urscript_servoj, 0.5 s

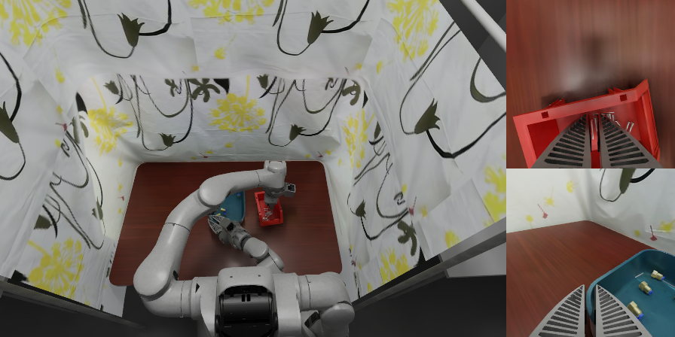R joints -93 -11 -37 -135 -19 -45 18, 402 145 62, 63 62 -46, 73 -68 9, 12. L joints -18 -14 111 -57 -44 60 -52, 471 -131 22, 0 0 -100, -100 9 0, 10. Camera -135 -3 1289, 55 -4 -83, -5 -100 1
servoj([-1.6202, -0.1958, -0.6383, -2.3535, -0.3382, -0.7881, 0.3156]) # right
rq_move(229) # right
servoj([-0.3193, -0.2430, 1.9308, -0.9966, -0.7606, 1.0415, -0.9150]) # left
rq_move(233) # left

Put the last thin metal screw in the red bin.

rq_move(237) # right
servoj([-0.5035, -0.0665, 1.8929, -1.2600, -0.7962, 1.0854, -0.9591]) # left
rq_move(234) # left
